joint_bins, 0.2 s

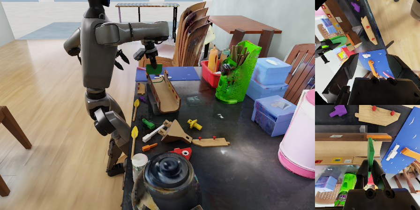R joints -103 -30 94 -17 -11 22 75, 241 10 136, 20 -5 -98, 21 98 0, 6. L joints 36 21 34 -44 60 -63 -39, 118 151 113, 55 -44 -71, -38 62 -68, 65. Camera -124 -886 519, 33 78 -54, 92 -39 0

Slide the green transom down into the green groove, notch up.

127 133 132 131 125 128 129 0 128 128 128 128 128 128 128 201
